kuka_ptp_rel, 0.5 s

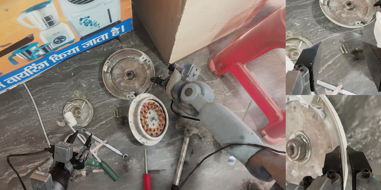R joints -28 73 -36 51 106 -19 16, 559 -10 49, 39 44 -81, -21 -81 -54, 7. L joints 58 -17 45 -125 -61 -15 -42, 319 199 248, 75 -21 -63, -17 -98 12, 44. Camera 258 13 1104, 22 1 -98, 4 -100 0

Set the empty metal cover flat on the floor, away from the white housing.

R: PTP_REL {A1 0.02, A2 0.01, A3 0.02, A4 0.03, A5 0.02, A6 -0.03, A7 0.08}
R: GRIP(0.0)
L: PTP_REL {A1 0.01, A2 0.03, A3 0.00, A4 0.05, A5 0.03, A6 -0.06, A7 0.14}
L: GRIP(44.2)
